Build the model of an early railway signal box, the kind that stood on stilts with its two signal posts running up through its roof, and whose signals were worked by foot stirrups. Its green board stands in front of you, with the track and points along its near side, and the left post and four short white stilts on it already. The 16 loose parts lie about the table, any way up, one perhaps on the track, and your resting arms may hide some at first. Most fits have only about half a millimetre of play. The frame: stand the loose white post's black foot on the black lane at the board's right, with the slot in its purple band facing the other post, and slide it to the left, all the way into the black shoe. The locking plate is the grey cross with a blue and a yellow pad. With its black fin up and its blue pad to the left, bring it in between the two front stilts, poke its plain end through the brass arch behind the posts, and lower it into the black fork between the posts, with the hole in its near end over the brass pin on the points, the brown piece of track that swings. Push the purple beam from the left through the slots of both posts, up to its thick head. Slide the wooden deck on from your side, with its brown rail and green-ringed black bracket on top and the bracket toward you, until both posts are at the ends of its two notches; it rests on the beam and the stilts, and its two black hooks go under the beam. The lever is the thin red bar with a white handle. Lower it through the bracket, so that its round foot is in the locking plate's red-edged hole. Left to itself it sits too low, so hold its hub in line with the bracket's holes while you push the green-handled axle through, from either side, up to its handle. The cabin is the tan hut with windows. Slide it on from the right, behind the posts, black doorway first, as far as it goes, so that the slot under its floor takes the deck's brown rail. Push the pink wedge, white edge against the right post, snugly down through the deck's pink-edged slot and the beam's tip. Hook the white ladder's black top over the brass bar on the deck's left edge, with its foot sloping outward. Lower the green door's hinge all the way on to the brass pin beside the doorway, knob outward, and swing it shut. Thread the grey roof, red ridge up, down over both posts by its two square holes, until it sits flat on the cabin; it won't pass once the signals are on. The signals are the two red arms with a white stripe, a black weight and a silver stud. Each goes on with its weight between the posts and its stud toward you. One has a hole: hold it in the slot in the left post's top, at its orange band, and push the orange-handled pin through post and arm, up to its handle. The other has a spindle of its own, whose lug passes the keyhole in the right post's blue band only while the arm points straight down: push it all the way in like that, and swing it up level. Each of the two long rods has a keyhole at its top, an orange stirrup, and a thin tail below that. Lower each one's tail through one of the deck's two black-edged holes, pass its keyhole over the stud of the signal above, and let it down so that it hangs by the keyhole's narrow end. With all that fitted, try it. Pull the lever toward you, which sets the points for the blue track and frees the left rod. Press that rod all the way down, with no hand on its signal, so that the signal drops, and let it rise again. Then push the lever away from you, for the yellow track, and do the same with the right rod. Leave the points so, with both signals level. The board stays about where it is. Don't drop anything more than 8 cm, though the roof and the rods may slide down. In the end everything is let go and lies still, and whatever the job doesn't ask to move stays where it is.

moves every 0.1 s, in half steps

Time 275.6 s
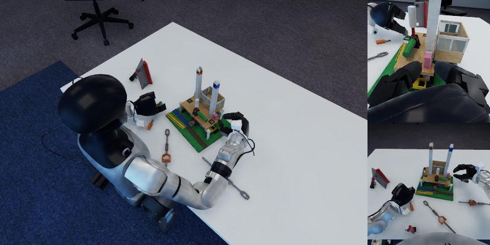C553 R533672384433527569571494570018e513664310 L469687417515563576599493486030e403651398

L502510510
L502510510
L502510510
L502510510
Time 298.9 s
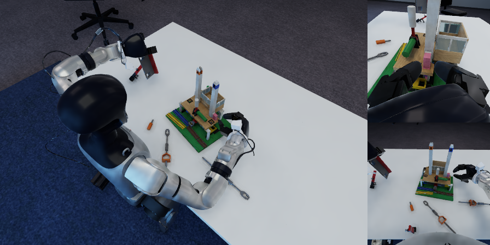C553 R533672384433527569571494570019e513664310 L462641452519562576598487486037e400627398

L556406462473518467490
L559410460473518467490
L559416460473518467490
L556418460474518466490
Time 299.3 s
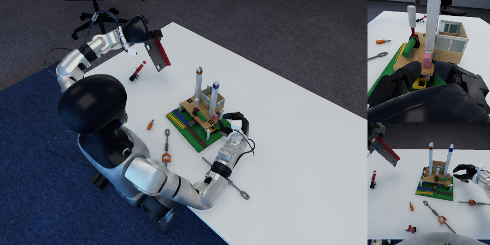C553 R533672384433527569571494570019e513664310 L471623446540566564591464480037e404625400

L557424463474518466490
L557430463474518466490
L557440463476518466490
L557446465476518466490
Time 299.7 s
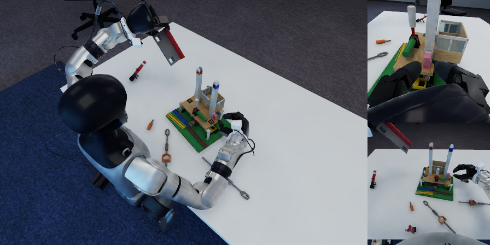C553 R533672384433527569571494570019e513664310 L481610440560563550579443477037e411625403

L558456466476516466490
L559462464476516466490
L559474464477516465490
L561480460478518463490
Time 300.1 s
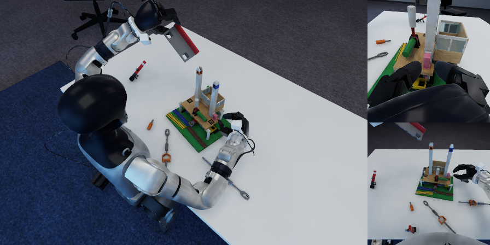C553 R533672384433527569571494570019e513664310 L491604435576554535563425481037e417627405

L561492460479518466490
L560504462479518466490
L560516462479518466490e548548505
L560522462479518466490
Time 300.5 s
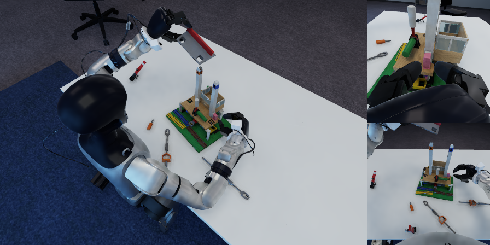C553 R533672384433527569571494570019e513664310 L501606429590540518543410488037e425634407

L556524462482516467490
L546524469489512472490
L539526474491510478490
L531524477493508481490
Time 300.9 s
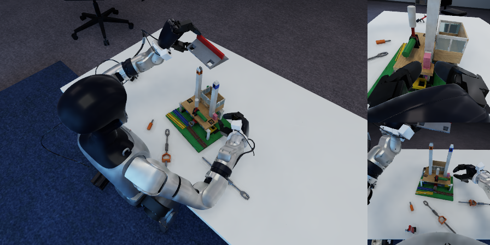C553 R533672384433527569571494570019e513664310 L508610425596525509526403496037e433641406

L526522477495508487490
L525520476498508490490
L522518477501508494490
L521518479500506496490
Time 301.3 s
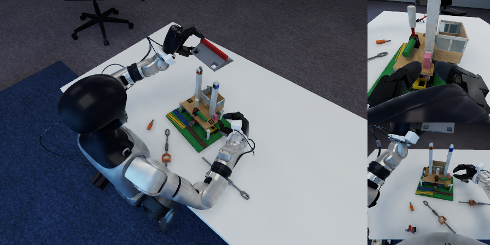C553 R533672384433527569571494570019e513664310 L511612424598518506518402499037e436644404

L519516478500506496490
L520516476500508496490
L519516478502508496490
L517514479504506497490
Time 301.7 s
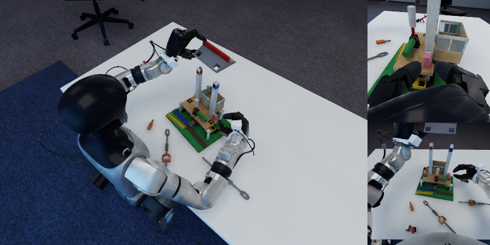C553 R533672384433527569571494570019e513664310 L513614423599514504514401501037e438645404

L511510481503506499490
L509508480504504502490
L509506480504506502490
L509504480504506502490
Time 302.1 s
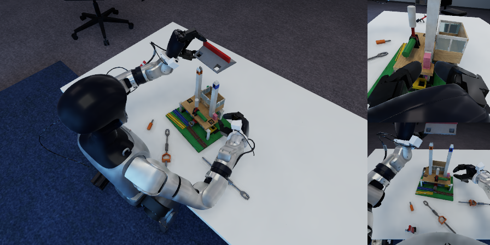C553 R533672384433527569571494570019e513664310 L514615423599514503514401502037e439646403

L508504479504506502490
L505502485
L502500490
L502502496
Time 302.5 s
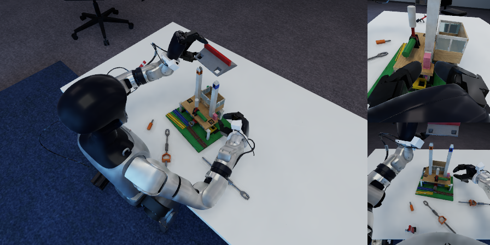C553 R533672384433527569571494570019e513664310 L514615421599514502514401500037e439646403

hold
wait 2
L501510498502498501490
L500520496
L500516496
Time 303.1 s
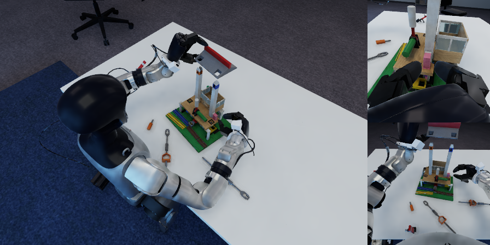C553 R533672384433527569571494570019e513664310 L514617420599515502515401499037e439647403

L500514496
L500514496
L499516497
L499514497503498499490
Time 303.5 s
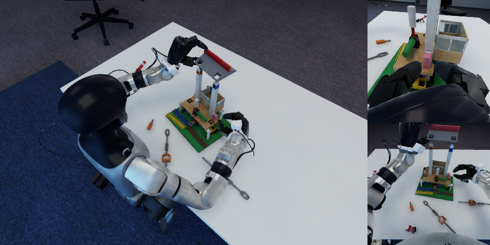C553 R533672384433527569571494570019e513664310 L514620419599515503515401499037e438648403

L499512497
L499512497
L499512497
L501508498
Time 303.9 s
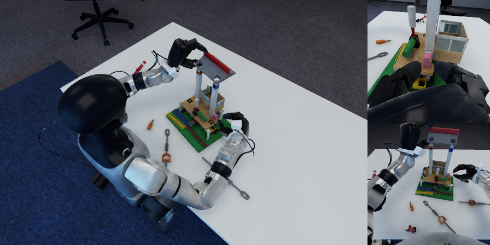C553 R533672384433527569571494570019e513664310 L514622419599515503515401498037e438649403

hold
hold
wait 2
L498502504497498501490
L498502504
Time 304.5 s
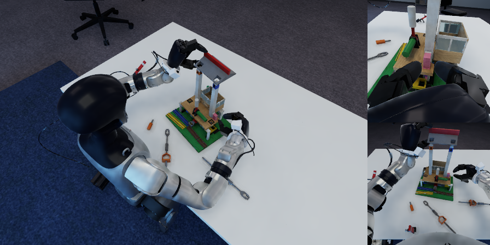C553 R533672384433527569571494570019e513664310 L514623419599515504515401498037e438650402

L499506502
L499510502
L499512502
L500514500
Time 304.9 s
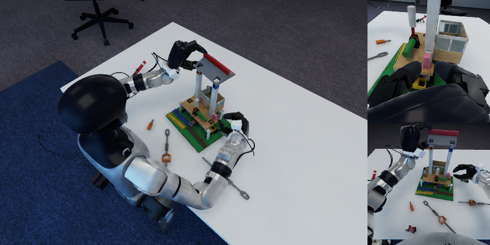C553 R533672384433527569571494570019e513664310 L514624419599515504515401499037e438650402

L500514500
L500514500
L500510500
L500506500
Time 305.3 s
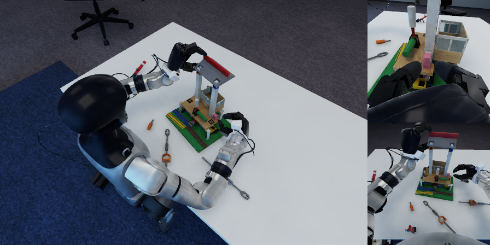C553 R533672384433527569571494570019e513664310 L514626419599515504515401499037e438651402

hold
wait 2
L500516500
L502528501
L502538501
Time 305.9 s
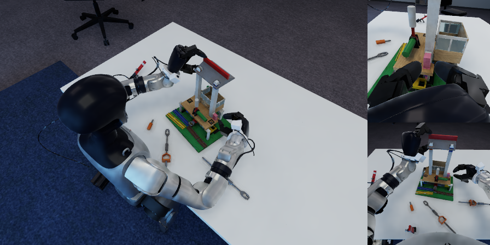C553 R533672384433527569571494570019e513664310 L514629419599515504515401499037e438652401

L502536501
L500524500
L500522500
L500520500
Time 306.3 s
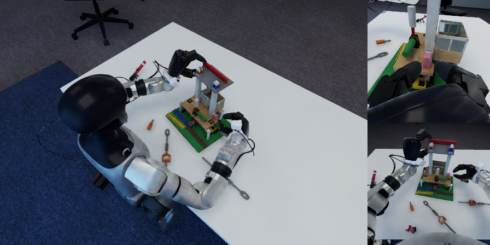C553 R533672384433527569571494570019e513664310 L514634419599515504515401499037e438654401

L500520500
L500514500
L500514500
L500516500
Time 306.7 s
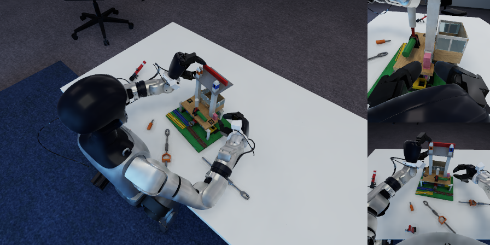C553 R533672384433527569571494570019e513664310 L514636419599515504515401499037e438655400

L502518501
L502514501
L500508500
L500504500
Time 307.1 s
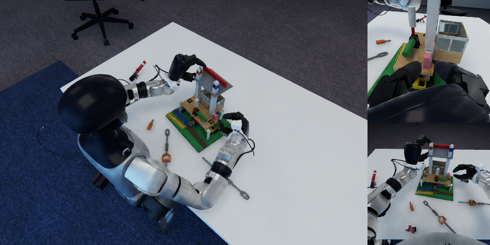C553 R533672384433527569571494570019e513664310 L514638419599515504515401499037e438655400

hold
hold
hold
L500516500
L500528500502500501490
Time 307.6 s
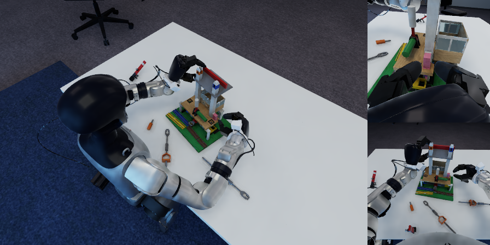C553 R533672384433527569571494570019e513664310 L514640419599515504515401499037e439656399

L500538500
L501540498
L500528500
L500524500
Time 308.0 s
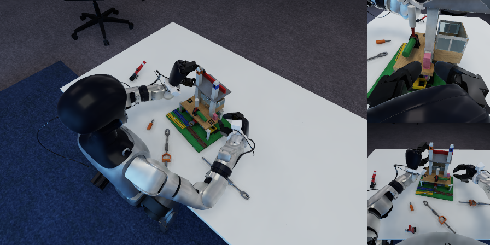C553 R533672384433527569571494570019e513664310 L514645419599515504515401498037e440657398

L500524500
L500524500
L500522500
L501520498
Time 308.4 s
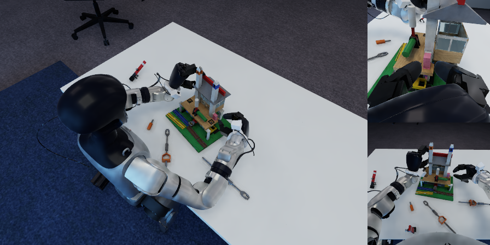C553 R533672384433527569571494570019e513664310 L514649419599515504515401498037e441658397

L501516498
L500516500
L500518500
L501516498
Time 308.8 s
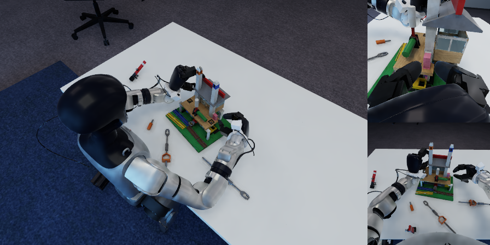C553 R533672384433527569571494570019e513664310 L514652419599515504515401499037e442658396

L501508498
hold
hold
hold
L501500498500502500516
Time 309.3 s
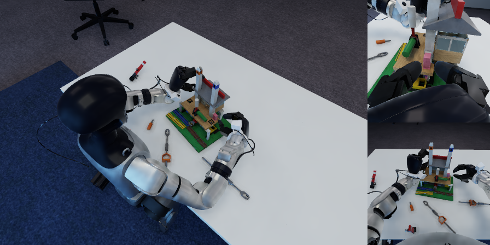C553 R533672384433527569571494570019e513664310 L514652419599515504516401499037e442659396

L501500498500502500516
L503500499500502500512
L503498499500502500509
L496498503500500500507
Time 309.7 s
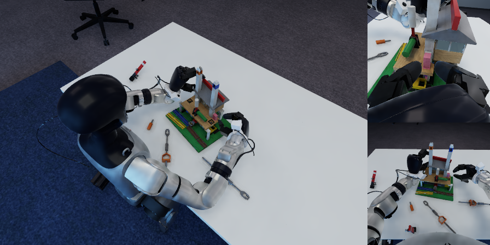C553 R533672384433527569571494570019e513664310 L514652419599515503516401498041e443658396

L491498505500500500506
L484498506500500500505
L480502508499500502505
L479502512499500502505
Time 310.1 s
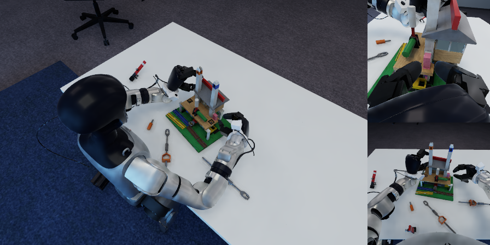C553 R533672384433527569571494570019e513664310 L512652420599516503516401497042e440659397

L481500511498498499505
L481500511498498499505
L487500509498498499505
L486500511497498501505
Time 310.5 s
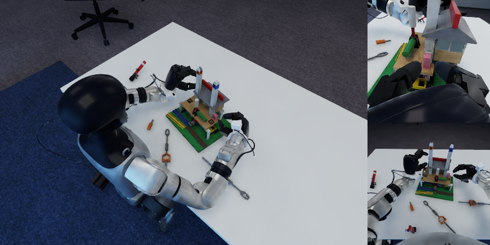C553 R533672384433527569571494570019e513664310 L510652420599516503516401496042e438659398

L483500512496498500505
L481500513496498500505
L487500509496498498505
L492500507498498499505
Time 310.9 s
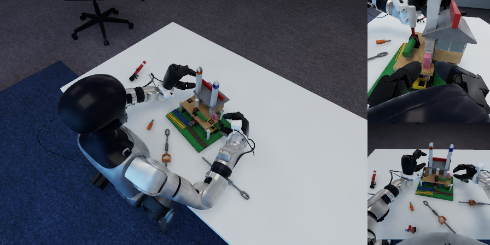C553 R533672384433527569571494570019e513664310 L508652421599516503516401497042e436659399

L497500507498498499505
L497500507496498498505
L497500507498498499505
L497500507498498499505
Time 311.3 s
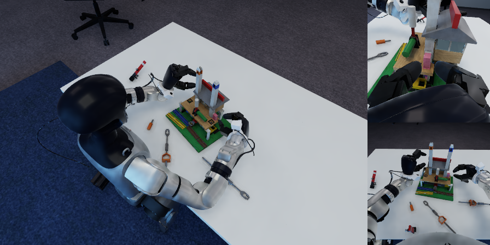C553 R533672384433527569571494570019e513664310 L508652421599516503516401497042e436659399

L497500505498498499505
L498500504498498499505
L499500502498500499505
L497500501498500499505
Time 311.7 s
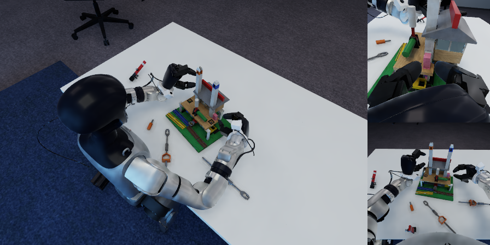C553 R533672384433527569571494570019e513664310 L507652422599516504516401498043e436659399

L498500499500500500505
hold
hold
hold
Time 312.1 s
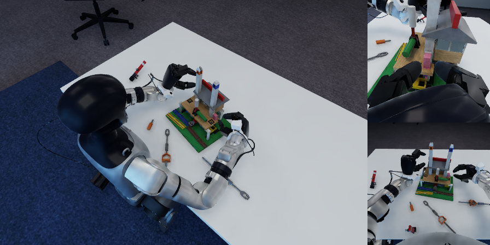C553 R533672384433527569571494570019e513664310 L507652422599515504515401498043e435659399

hold
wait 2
L486512493498506514486
L471524486497512530486
L464526478494518537492
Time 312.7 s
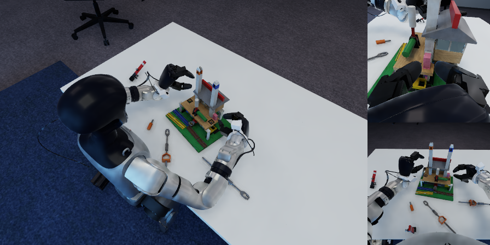C553 R533672384433527569571494570019e513664310 L503655422596527500527404498036e429659400

L467524471494520537500
L467526471492520536500
L466526473492520536500
L465526472491520538500
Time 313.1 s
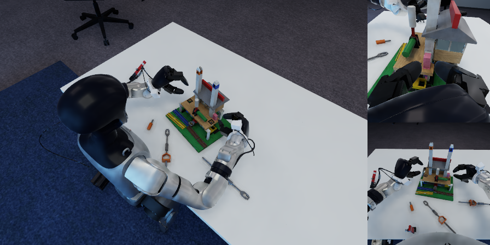C553 R533672384433527569571494570019e513664310 L497660418586549489549413497035e419655401

L464528474493518539500
L464530474493518539500
L464530474491518538500
L461530475491518538500
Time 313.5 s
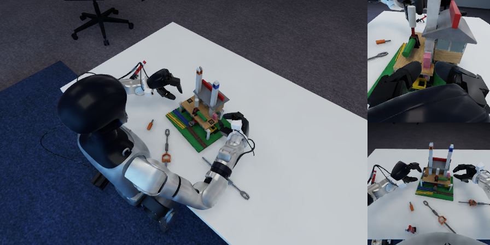C553 R533672384433527569571494570019e513664310 L491666414570568479569428493035e413651402

L460530477491518538500
L460530477493518539500
L462528477493518539500
L462526477494516537500
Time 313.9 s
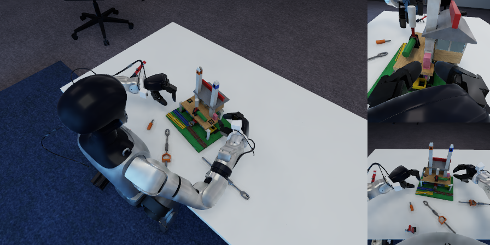C553 R533672384433527569571494570019e513664310 L484672410548582469584447487035e409647402

L461526479494516537500
L461526479493516539500
L463526480493516539500
L461528479491516538500
